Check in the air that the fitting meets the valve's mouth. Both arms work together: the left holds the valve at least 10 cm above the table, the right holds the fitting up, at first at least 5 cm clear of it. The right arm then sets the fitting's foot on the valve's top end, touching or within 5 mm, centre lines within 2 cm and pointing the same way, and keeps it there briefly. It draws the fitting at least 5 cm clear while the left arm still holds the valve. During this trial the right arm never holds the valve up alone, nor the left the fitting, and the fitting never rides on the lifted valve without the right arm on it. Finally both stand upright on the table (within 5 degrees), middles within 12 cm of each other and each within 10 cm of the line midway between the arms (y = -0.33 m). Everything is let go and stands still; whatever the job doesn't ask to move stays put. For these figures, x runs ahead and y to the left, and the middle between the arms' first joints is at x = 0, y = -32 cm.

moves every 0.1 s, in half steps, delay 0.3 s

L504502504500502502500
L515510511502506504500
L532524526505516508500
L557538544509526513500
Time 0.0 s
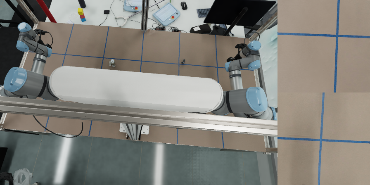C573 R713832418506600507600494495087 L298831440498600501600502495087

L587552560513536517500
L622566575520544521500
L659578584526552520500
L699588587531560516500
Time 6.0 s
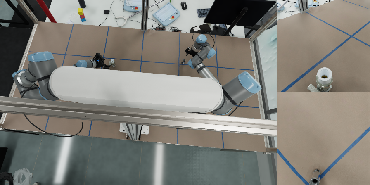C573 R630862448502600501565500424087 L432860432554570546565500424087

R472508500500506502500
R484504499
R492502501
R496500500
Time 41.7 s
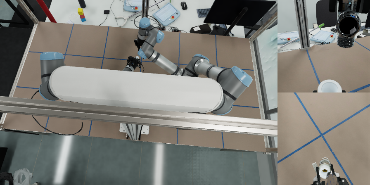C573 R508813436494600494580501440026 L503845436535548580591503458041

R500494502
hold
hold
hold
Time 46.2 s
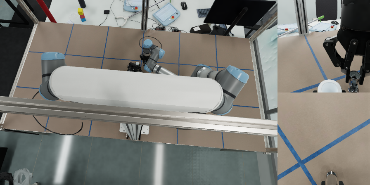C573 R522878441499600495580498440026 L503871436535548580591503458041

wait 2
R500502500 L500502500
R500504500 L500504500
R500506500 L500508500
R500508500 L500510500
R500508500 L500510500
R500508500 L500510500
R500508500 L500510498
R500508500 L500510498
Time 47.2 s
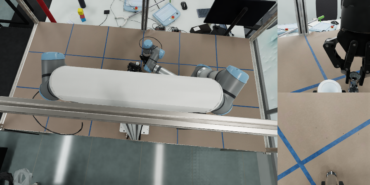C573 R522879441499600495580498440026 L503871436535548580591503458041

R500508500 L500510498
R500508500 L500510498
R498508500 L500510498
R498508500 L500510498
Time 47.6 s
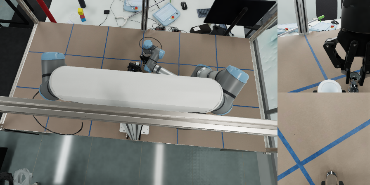C573 R522880441499600495580498440026 L503872436535548580591503458041

R498508500 L500510498
R498506500 L500510500
R498506500 L500508500
R500506498 L500508498
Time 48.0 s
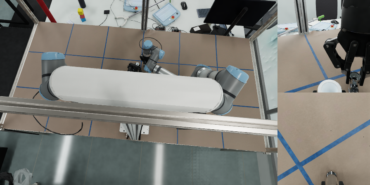C573 R522881441499600495580498440026 L503873436535548580591503458041

R502506498 L498508498
R502506498 L498508498
R502506498 L498508498
R502504498 L498508498
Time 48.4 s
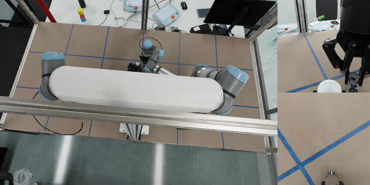C573 R521881442499600496580498440026 L503873436535547581591503459041

R502504498 L498508498
R502504496 L498508498
R502504496 L498508498
R502504496 L498508498
R502504496 L498508496
R502504496 L498508496
R502504496 L498508496
R502504496500500500525 L498508496498500502529
R502504496500500500525 L498508498498500502529
R502504496500500500525 L498508498498500502529
R502504496500500500525 L498508496498502502529
R502504498500500500525 L496506496498502502528
R502500500500500500510 L498504498500500502513
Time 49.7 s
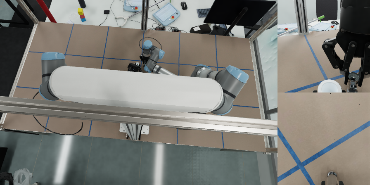C573 R521881442499600496580499440027 L503873436535547581591503459042

L496502498
hold
hold
hold
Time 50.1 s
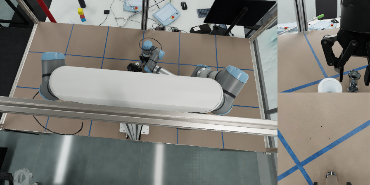C573 R522882441499600496580498440051 L503874436535548580591503458070

hold
hold
hold
R500492500 L498494494
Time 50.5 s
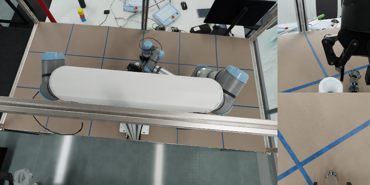C573 R522882441499600496580498440052 L503874436535548580591504459070

R500482500 L495486488
R500472500 L493480482
R500466502 L490476477
R500464500 L488474475
R498462500 L488472473
R496462496 L488472473
R496462494 L488472473
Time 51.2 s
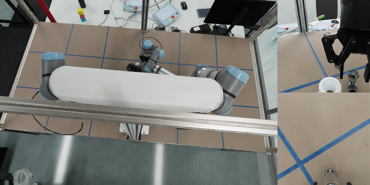C573 R522879441499600495580498440052 L502872434535548581591504459070

R493462492 L488472473
R491464491 L488472475
R491466489 L488472475
R489466487 L488472475
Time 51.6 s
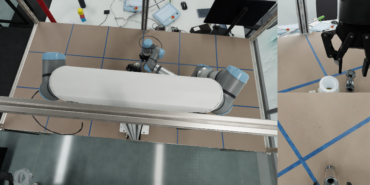C573 R521875440499600495580498440052 L501869430535548581591504459070

R489466485 L486472473
R487466485 L486472473
R489474487 L490478479
R491482491 L493484486
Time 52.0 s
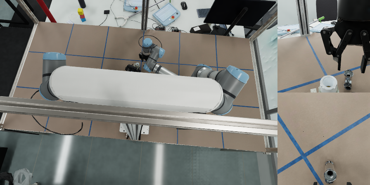C573 R520870439499600495580498440052 L499865427535548581591504459070

R494490494 L497492492
R496494496 L498496496
R496498498
hold
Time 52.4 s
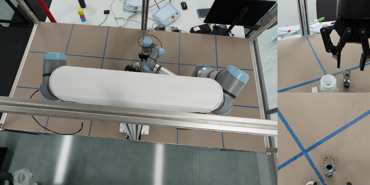C573 R519867438499600495580498440052 L498862425535548581591504459070

hold
hold
hold
hold
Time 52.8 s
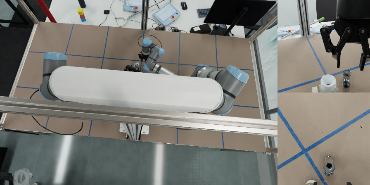C573 R519867437499600495580498440052 L498862424535548580591504459070

hold
hold
hold
hold
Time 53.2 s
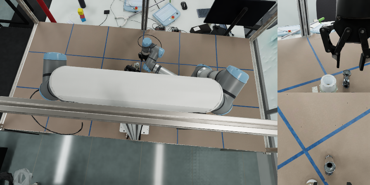C573 R518867437499600496580498440052 L498862424535548580591504459070

hold
hold
hold
hold
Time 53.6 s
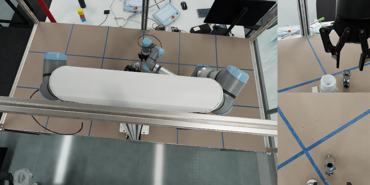C573 R518867437499600496580498440052 L498862424535548580591504459070

hold
hold
hold
hold
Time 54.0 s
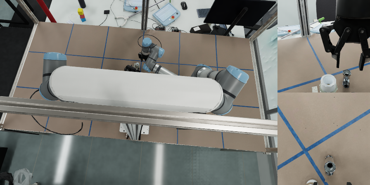C573 R519867437499600496580498440052 L498862424535548580591504458070

done
